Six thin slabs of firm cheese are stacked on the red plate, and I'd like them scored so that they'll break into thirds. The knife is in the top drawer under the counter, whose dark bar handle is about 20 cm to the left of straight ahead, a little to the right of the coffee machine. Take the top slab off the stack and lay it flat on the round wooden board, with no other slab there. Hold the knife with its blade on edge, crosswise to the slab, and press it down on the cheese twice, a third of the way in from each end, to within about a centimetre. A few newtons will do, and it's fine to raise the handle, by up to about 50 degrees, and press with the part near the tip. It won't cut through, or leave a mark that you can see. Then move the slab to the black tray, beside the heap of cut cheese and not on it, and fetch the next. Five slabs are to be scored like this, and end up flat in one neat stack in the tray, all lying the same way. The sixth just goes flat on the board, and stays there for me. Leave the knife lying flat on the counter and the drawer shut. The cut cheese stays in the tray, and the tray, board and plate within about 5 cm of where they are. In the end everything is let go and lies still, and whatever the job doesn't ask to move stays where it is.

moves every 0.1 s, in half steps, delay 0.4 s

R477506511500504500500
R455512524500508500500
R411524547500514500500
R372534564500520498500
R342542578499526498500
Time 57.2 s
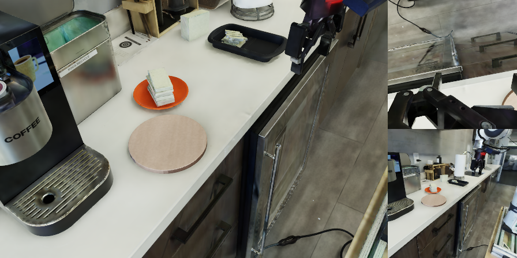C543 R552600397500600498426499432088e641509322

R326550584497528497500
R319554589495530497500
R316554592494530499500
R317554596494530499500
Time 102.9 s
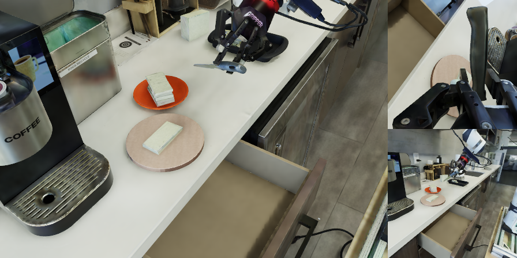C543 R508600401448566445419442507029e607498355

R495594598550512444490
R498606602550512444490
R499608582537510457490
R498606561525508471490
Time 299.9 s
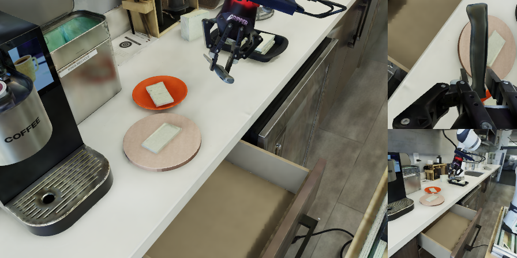C543 R507610412470590468405468500030e607499360

R495580554522504487490
R495564538515502495490
R492540527510500500490
R489522520509498504490
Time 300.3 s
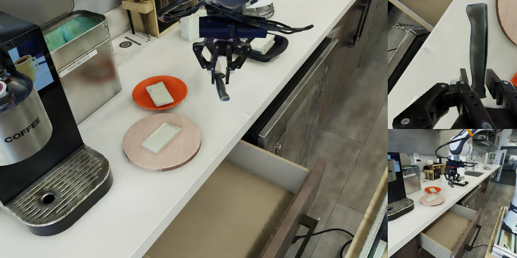C543 R509628425497600492400496500030e590502363

R486504515507498506490
R485496513506498508490
R485492511504498507490
R486492509504500509490
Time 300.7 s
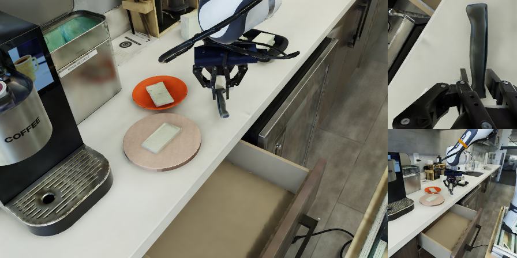C543 R510642430503600497400503501030e579506367

R486494509504500509490
R486496509504500509490
R486494507504498509490
R488494507504498507490
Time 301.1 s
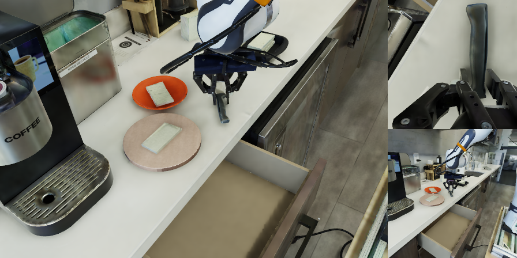C543 R510647430505600498400505501030e576508368

R488494505504498507490
R488494505504498507490
R488494505504498507490
R488494505504498507490
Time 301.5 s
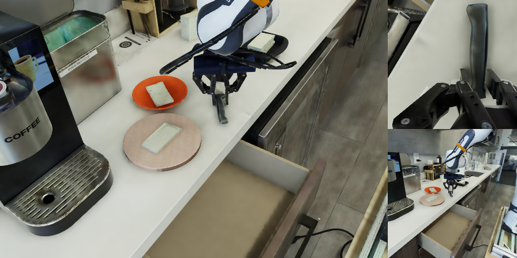C543 R509647431504600498400504502029e576508368

R488494505503498507490
R488494505503498507490
R493494504503498507490
R496494501
R498494500
R500494498
R502494499
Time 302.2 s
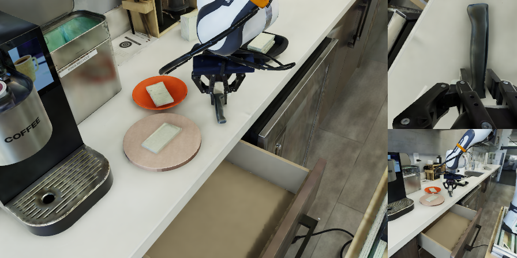C543 R508647431502600499400502502029e575508368

R503494497
R503494497
R503494497
R503494497
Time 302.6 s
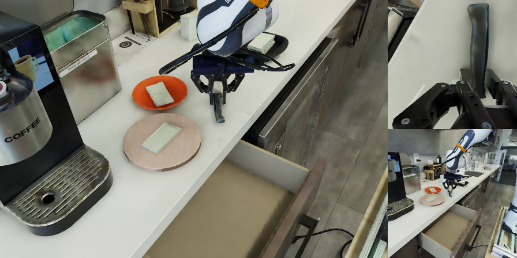C543 R508647432501600500400501502029e575508368

R503494497
R503494497
R503494497
R503494497500500500536
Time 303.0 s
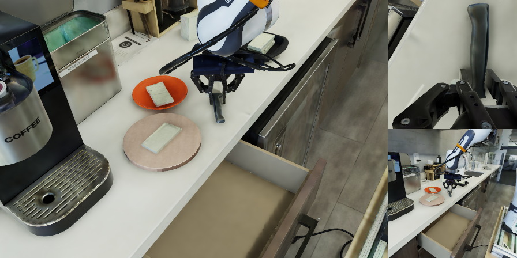C543 R508647432501600500400501501029e575508368

R502494499500500500536
R500492498500500500536
R500490500500500500528
R496472499500500500520
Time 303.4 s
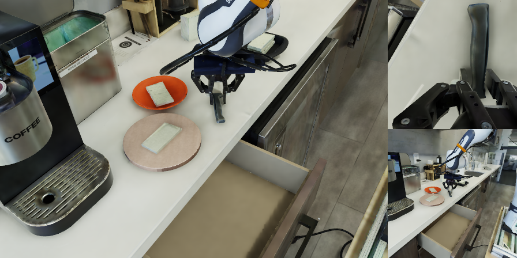C543 R508647431500600500400500501029e576508368

R495454497500500498511
R470432470500510498500
R448416442499520496500
R418426411499536494500
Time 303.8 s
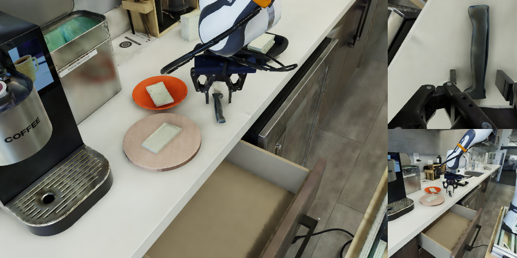C543 R508646431500600500400500501059e577507368

R398442392499548494500
R388468385502558492500
R385488386502562490500
R389500396502564490500
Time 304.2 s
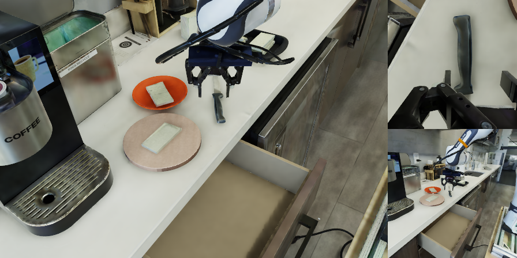C543 R503638427498600499400498506066e580505365

R391506404503564488500
R408512429503554488500
R424512449505544489500
R450512478504530491500
